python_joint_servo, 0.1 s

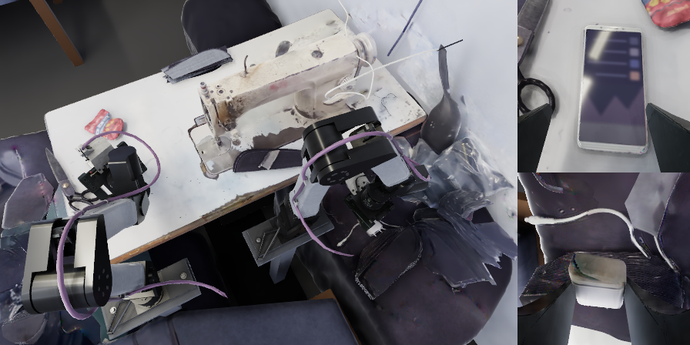R joints -102 94 38 -37 0 -112, -78 -407 -32, 1 5 -100, 19 -98 -4, 43. L joints -20 79 20 27 -39 -20, 325 178 60, 84 37 -40, 40 -92 -2, 86. Camera -203 -9 857, 40 -19 -90, -44 -90 -1
right.servo_j([-1.777, 1.648, 0.669, -0.643, -0.001, -1.959])
right.gripper.move(0.043)
left.servo_j([-0.350, 1.372, 0.345, 0.475, -0.685, -0.352])
left.gripper.move(0.086)

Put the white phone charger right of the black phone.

right.servo_j([-1.674, 1.507, 0.688, -0.744, -0.018, -1.773])
right.gripper.move(0.027)
left.servo_j([-0.251, 1.274, 0.398, 0.348, -0.587, -0.302])
left.gripper.move(0.087)
